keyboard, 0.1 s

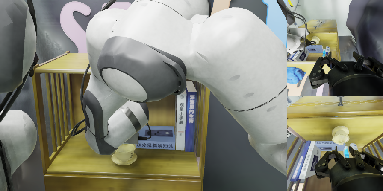R -81 435 934, 6 75 66, -100 0 10, 52. L -371 178 794, 2 89 46, -100 -1 6, 88. Camera 566, 0 29 96, 100 0 0

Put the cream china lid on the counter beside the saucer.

R> x1 L> x1
